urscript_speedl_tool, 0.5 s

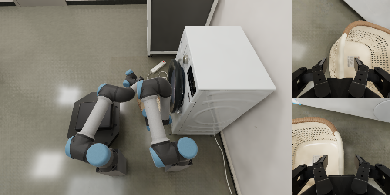R 81 1337 630, 32 87 37, 36 25 -90, 55. L -34 1341 911, 53 80 -28, 32 -49 -81, 55. Camera 1503, -1 85 53, 100 1 0

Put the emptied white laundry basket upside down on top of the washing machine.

speedl(in_tool([0.001, 0.001, 0.000, 0.00, 0.00, 0.00]), a=5) # right
rq_move(89) # right
speedl(in_tool([0.001, 0.001, 0.000, 0.00, 0.00, 0.00]), a=5) # left
rq_move(90) # left
